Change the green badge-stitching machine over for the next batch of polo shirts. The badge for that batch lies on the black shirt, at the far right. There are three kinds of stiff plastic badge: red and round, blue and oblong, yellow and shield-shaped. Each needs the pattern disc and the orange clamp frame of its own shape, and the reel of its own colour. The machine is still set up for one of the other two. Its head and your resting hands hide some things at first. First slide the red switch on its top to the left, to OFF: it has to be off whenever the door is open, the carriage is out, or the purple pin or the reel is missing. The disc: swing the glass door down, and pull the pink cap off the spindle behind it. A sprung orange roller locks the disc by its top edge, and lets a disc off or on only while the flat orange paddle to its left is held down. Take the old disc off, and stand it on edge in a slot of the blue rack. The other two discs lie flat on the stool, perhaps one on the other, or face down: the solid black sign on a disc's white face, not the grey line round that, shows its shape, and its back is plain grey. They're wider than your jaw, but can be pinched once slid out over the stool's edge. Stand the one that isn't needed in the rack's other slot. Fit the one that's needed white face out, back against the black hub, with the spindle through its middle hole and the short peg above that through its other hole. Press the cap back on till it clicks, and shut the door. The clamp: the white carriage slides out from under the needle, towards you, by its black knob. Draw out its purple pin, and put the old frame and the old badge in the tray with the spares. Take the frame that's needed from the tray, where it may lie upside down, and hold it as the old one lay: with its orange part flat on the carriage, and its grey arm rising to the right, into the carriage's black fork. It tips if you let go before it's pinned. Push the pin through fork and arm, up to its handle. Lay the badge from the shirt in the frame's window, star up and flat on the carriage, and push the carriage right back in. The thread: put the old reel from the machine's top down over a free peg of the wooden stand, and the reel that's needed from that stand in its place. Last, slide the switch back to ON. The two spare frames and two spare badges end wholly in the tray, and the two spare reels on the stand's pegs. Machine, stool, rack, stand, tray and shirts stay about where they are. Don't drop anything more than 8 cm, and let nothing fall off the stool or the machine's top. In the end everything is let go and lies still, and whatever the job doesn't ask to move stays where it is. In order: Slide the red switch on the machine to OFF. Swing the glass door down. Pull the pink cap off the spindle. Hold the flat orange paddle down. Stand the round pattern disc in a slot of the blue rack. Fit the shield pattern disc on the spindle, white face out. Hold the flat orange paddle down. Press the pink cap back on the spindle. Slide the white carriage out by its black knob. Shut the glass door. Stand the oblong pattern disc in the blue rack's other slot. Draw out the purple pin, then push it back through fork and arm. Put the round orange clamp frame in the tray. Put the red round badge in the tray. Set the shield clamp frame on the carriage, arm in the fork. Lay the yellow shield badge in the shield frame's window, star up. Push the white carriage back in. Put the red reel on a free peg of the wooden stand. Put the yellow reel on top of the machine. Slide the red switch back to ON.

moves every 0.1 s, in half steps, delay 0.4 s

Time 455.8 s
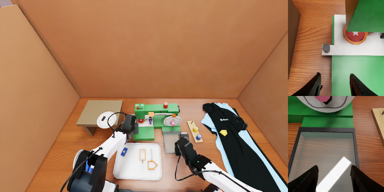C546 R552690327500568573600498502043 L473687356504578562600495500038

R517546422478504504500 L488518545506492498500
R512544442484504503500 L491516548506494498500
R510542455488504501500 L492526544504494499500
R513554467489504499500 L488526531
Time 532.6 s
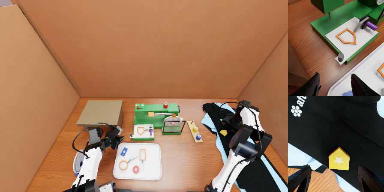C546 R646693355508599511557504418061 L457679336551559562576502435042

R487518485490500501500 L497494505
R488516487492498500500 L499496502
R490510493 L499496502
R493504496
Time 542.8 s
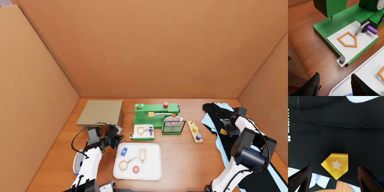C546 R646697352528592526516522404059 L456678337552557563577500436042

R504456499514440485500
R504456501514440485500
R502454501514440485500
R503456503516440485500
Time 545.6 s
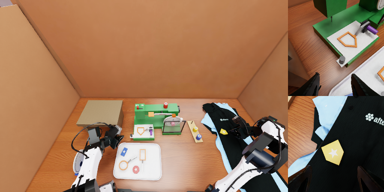C546 R648691348470584546586502551059 L456678337552557563577500436042

R505494517521464487500
R499506517517476493500
R498510513514486498500
R496508514512492499500
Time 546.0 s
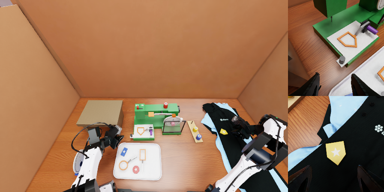C546 R648690348463584540569496572059 L456678337552557563577500436042

R491508513509496502500
R484510509507496504500
R484510509506498505500
R486508508506498507500
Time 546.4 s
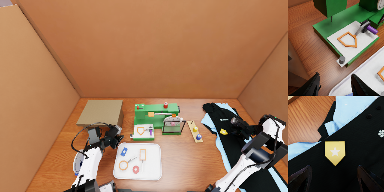C546 R649693348461584539561491579059 L456678337552557563577500436042

R488506510507498504500
R490504509507498504500
R488500508506498507500
R490496507506500505500
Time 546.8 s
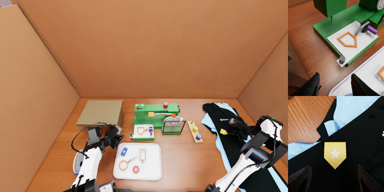C546 R648696349461584539560491580059 L456678337552557563577500436042

R492494509507500504500
R492494507507500504500
R493492506507500504500
R493490506507500504500
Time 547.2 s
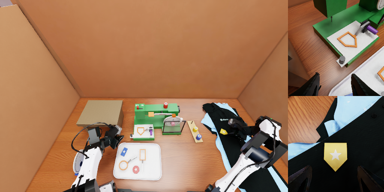C546 R647697349461584538559491580059 L456678337552557563577500436042

R496488507507500504500
R497490505
R501492504
R502494501
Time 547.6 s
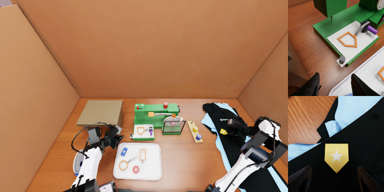C546 R646698349460583539559491580059 L456678337552557563577500436042

R502494499
R504496499
R504496499
R504496499
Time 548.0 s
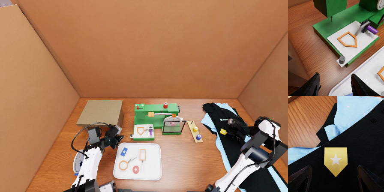C546 R646697350458581541560491580059 L456678337552557563577500436042

R504496499
R504496499
R502496499
R502496499
R502496499
R502496499
hold
R495512506
R490528509498500501500
R484538511
R477542513495500504500
R472542517495500504500
R471542515493502506500
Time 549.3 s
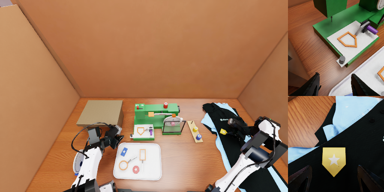C546 R646698351459581542560489580059 L456678337552557563577500436042

R478532509493502506500
R484524501493504506500
R487522498493504506500
R489520497493502506500
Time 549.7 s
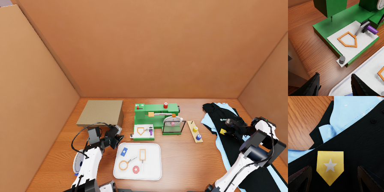C546 R645702353460581543558486580059 L456678337552557563577500436042

R489516499495502504500
R490516501495502504500
R489516499495502504500
R494512500
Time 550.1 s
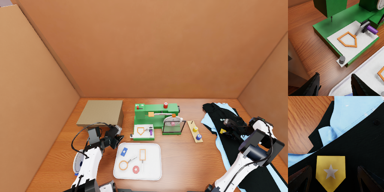C546 R644703354460581542559487580059 L456678337552557563577500436042

R497510497497500503470
R499508498496500501470
R499508498498500501486
R502508499
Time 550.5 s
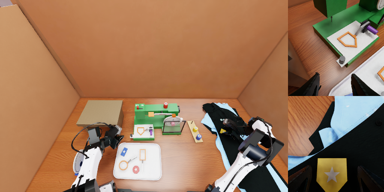C546 R643704354459581542560489579059 L456678337552557563577500436042

R499508498
R499508498
R506464505503500497500
R511418509506500492500
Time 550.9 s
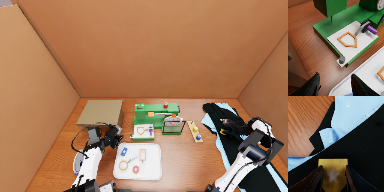C546 R643704354459581542560489579030 L456678337552557563577500436042

R510396512510500491500
R509386516513502488500
R475408507510506491500
R451422504510508493500
R426436495508512498500
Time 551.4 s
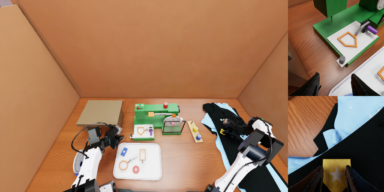C546 R642702353458582540560492580030 L456678337552557563577500436042

R416450489504516501500
R413458488505520503500
R414456486505520503500
R414456484503522503500
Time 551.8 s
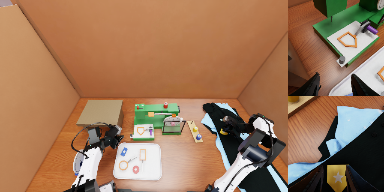C546 R637694354460582542561490578030 L456678337552557563577500436042

R416460483503522503500
R446464487503518503500
R447468484503518503500
R443470483504518501500
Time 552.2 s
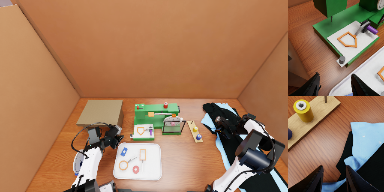C546 R622693351462581545567490574030 L456678337552557563577500436042

R421470479504518501500
R444466487506514500500
R447470484505516503500
R442476481504518501500
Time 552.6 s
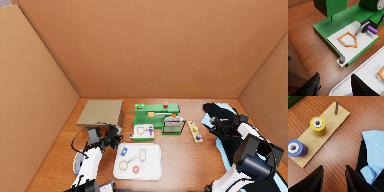C546 R611692349465581547573492568030 L456678337552557563577500436042

R424476476503520503500
R447474484504516501500
R452476485505518503500
R445480483504520501500
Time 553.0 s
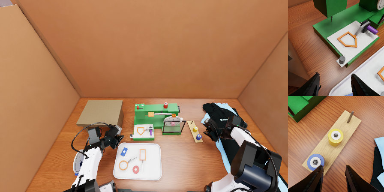C546 R600691346467580550576492564030 L456678337552557563577500436042

R426480476503520503500
R452478485505518503500
R454480486505520503500
R445484485504522501500
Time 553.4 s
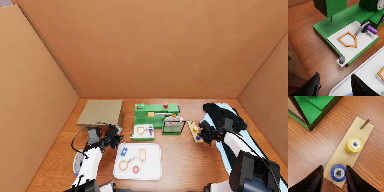C546 R589690343469580552580493559030 L456678337552557563577500436042

R427484480503522503500
R457482488505520503500
R460484491505524503500
R451486489504524501500
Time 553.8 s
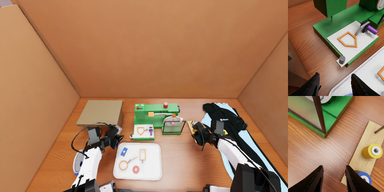C546 R577689340471579554583493555030 L456678337552557563577500436042

R431484485505524503500
R462482492507524502500
R465476502507526504500
R455470509509526504500
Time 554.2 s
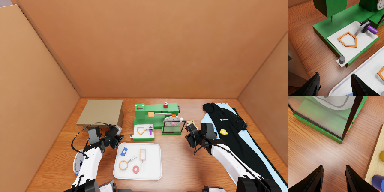C546 R565689337473579555586495550030 L456678337552557563577500436042

R434464511512524505500
R453462516514524504500
R452462522512528505500
R443462525512528507500
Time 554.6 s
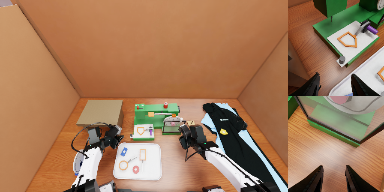C546 R554689335476580556589496545030 L456678337552557563577500436042

R426462524513528509500
R449462525513524509500
R448462528512526507500
R438460531512526507500
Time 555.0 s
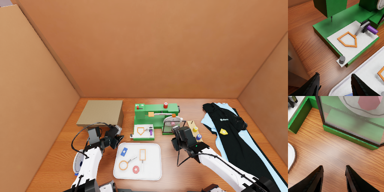C546 R543689333479580556592496540030 L456678337552557563577500436042

R421464527512526507500
R451466525510524507500
R452466529510524507500
R442462536512524507500
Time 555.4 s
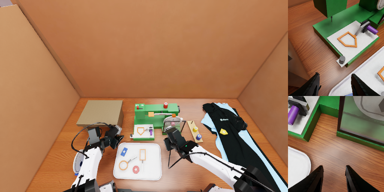C546 R532690333482580558594497533030 L456678337552557563577500436042

R418462539513522509500
R444464531513520509500
R446464537511520509500
R440464543510522507500
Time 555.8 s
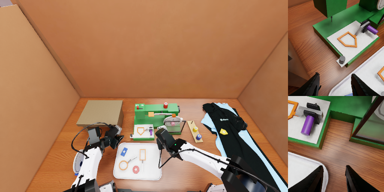C546 R520690335487580559597497525030 L456678337552557563577500436042

R420464548511522509500
R444466535513516509500
R447464540513518509500
R441462548512518507500
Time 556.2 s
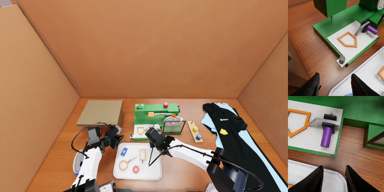C546 R511690338490579560598498519030 L456678337552557563577500436042

R424462560511520509500
R446466543510514507500
R449468546510514507500
R448468551510516507500
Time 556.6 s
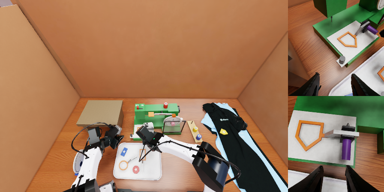C546 R500690342494579561599498512030 L456678337552557563577500436042

R455468545512512507500
R473484543512510507500
R486490546512510505500
R490488545510508505500
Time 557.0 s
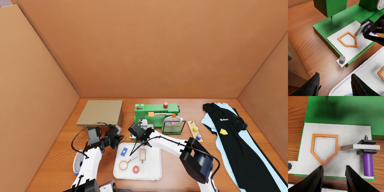C546 R491690348497579561600499506030 L456678337552557563577500436042

R494494537509506504500
R501492533509506504500
R503492532509506504500
R507492531509506502500
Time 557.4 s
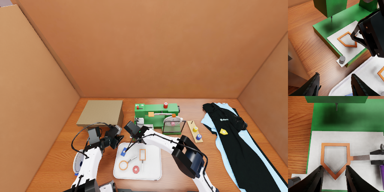C546 R486693352498579562600500503030 L456678337552557563577500436042

R510494528507504502500
R512496528506504500500
R516498527506504498500
R517506522503504497500
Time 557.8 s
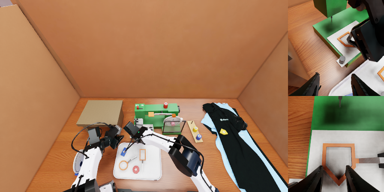C546 R484696353498578562600500503030 L456678337552557563577500436042

R516504520
R516498520
R514494521504504499500
R516492520
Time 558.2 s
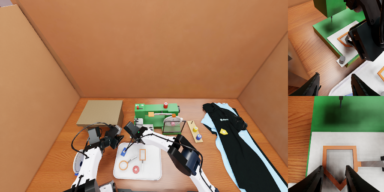C546 R484697354498578562600501502030 L456678337552557563577500436042

R516492518
R511492516
R507492510
R502492506
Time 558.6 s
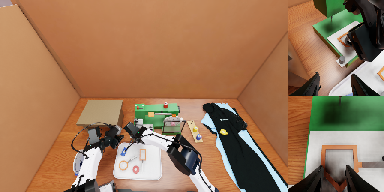C546 R485699355498578562600501502030 L456678337552557563577500436042

R501494504
R501494504
R499494502
R499496502
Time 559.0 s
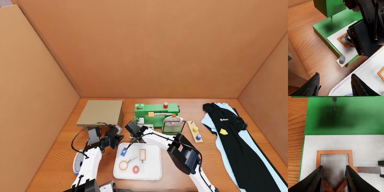C546 R486698356499578563600500501030 L456678337552557563577500436042

R498496501
R498496501
R498496501
R498496501
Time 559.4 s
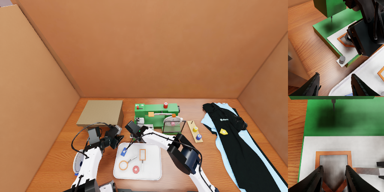C546 R486698357500577563600500501030 L456678337552557563577500436042

R498496501
R498496501
R498496501
R498496501
R492456486503498503500
R486416473506498507500
R504416455506494505500
R514416448506492507500
R541442440503490503509
R562478442499486498509
R566496449499484496505
R569498451497482497519
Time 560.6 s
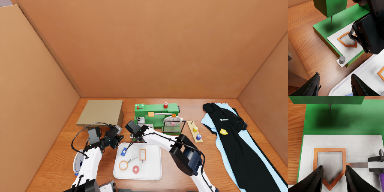C546 R488693354500578563600499501030 L456678337552557563577500436042

R576496455497480497519
R583496455495480497509
R554496465495482497500
R553498468495480497500
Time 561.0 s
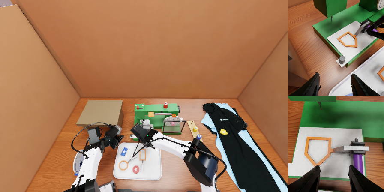C546 R497688346497576565600499506044 L456678337552557563577500436042

R561504467495478497500
R580506462494478495500
R554500470496482499500
R550502471496480499500
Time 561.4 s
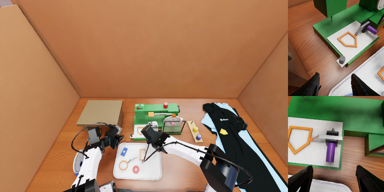C546 R509687342494576565599498512057 L456678337552557563577500436042

R559508472496478499500
R578512469495476497500
R550508473496478499500
R545508474496476499500
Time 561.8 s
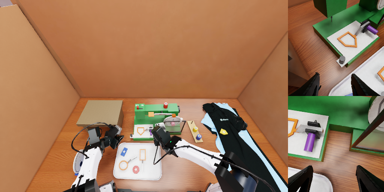C546 R520687339491577564598496518057 L456678337552557563577500436042

R553510474494474500500
R573512472493474498500
R571510473496472499500
R569516471493468498500
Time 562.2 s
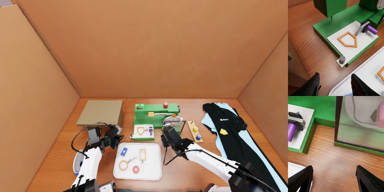C546 R532687337488577563597495524057 L456678337552557563577500436042

R566520470491466498500
R533518471492470500500
R529508479496470501500
R538498489499470502500
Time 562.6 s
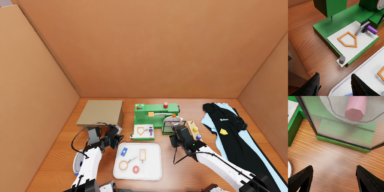C546 R547687337486577562596494528057 L456678337552557563577500436042

R557492496501472502500
R530490497503472503500
R527488500506470505500
R538490503504470505500
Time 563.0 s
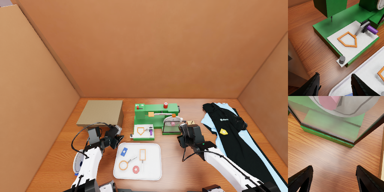C546 R559688337484579559593492535057 L456678337552557563577500436042

R556492506501470504500
R531492506503472503500
R529488508506470505500
R540488509506470505500
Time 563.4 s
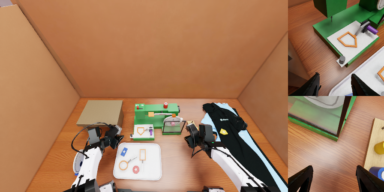C546 R570688336481580558591492541057 L456678337552557563577500436042

R558490514505472503500
R532488511507474504500
R533488513509472504500
R542488515507472504500
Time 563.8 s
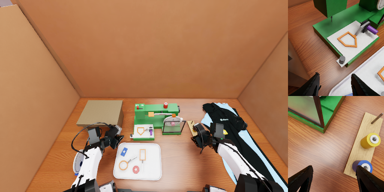C546 R581689337478581554588492547057 L456678337552557563577500436042

R559490518507474504500
R536488515509476504500
R538488516511476503500
R545488518509476504500
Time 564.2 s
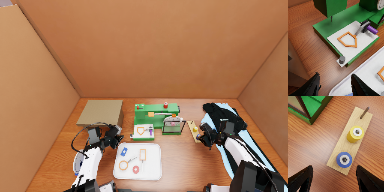C546 R593689338475582552584492553057 L456678337552557563577500436042

R564490521509476504500
R541490517509480504500
R541490519511478503500
R547488519509478504500
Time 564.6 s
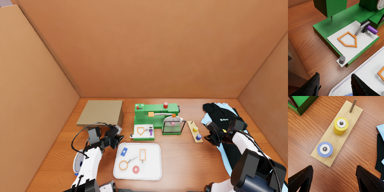C546 R603690339472582549580492559057 L456678337552557563577500436042

R565492523509478504500
R543492519509482504500
R541492519509482504500
R547490519508482506500
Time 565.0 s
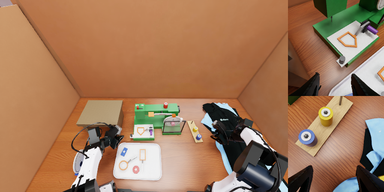C546 R615690341470583547576491564057 L456678337552557563577500436042

R569494523509482504500
R545496518509484504500
R543496519509482504500
R550492521507482504500
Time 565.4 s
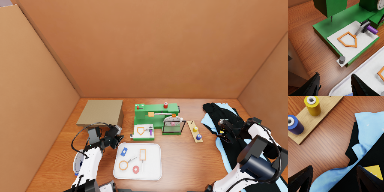C546 R626689343467583544571491569057 L456678337552557563577500436042

R569496523509482504500
R564504519509484504500
R552506520509484502500
R518518520507488504500
